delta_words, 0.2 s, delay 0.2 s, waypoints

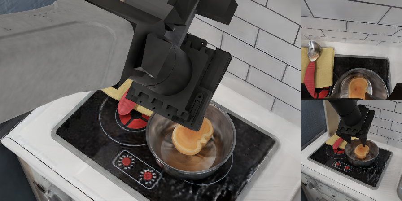R 38 533 350, 39 84 38, 82 -13 -56, 53. Camera 596, 0 82 58, 100 0 0

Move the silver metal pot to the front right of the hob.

R left 28 up 1 away 13 tipnear 2 cw 2 tipright 4 close 17
